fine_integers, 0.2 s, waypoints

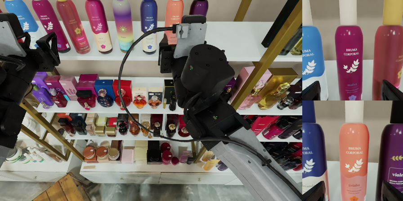R 420 -86 401, 99 8 15, 8 -100 2, 60. L 415 267 404, 99 -1 13, -1 -100 1, 67. Camera 43 -21 616, 62 0 -78, 1 -100 0
42014,-8626,40059,-20223,-967,-23420,5966,41480,26729,40371,20609,-7,23581,6673

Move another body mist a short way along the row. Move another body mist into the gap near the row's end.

43130,-8573,40078,-20410,-649,-23607,6024,42567,26799,40356,20538,-99,23552,5992
